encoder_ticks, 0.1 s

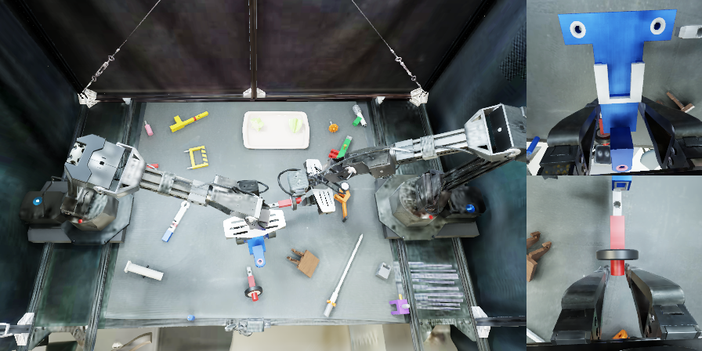R joints -7 -11 49 20 25 -34, 6 -130 88, -9 47 -88, 98 20 1, 16. L joints -11 29 -10 0 71 -113, -100 -1 83, 0 0 -100, 18 -98 1, 44. Camera -319 -5 974, 41 -2 -91, -2 -100 2
1970,1923,2601,2278,2328,1666,16,1924,2375,1933,2049,2857,767,44

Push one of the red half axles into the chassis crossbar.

1967,1929,2599,2283,2327,1658,0,1924,2375,1933,2049,2857,767,0
